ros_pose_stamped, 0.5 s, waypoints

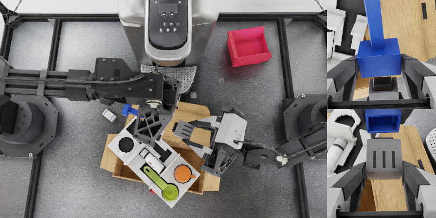R -53 -48 206, 32 81 -49, 93 -36 1, 38. L -24 25 213, 0 0 -100, 91 -41 0, 45. Camera -165 1 815, 27 2 -96, 1 -100 -2
right_pose: {position: {x: -0.0533, y: -0.0484, z: 0.2064}, orientation: {x: -0.712, y: -0.489, z: -0.418, w: 0.280}}
right_gripper: {position: 0.0376}
left_pose: {position: {x: -0.0243, y: 0.0246, z: 0.2126}, orientation: {x: -0.841, y: -0.542, z: 0.002, w: 0.001}}
left_gripper: {position: 0.0450}

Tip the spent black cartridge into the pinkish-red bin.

right_pose: {position: {x: -0.0547, y: -0.0545, z: 0.2052}, orientation: {x: -0.713, y: -0.490, z: -0.417, w: 0.280}}
right_gripper: {position: 0.0263}
left_pose: {position: {x: -0.0242, y: 0.0249, z: 0.2121}, orientation: {x: -0.840, y: -0.543, z: 0.003, w: 0.000}}
left_gripper: {position: 0.0316}
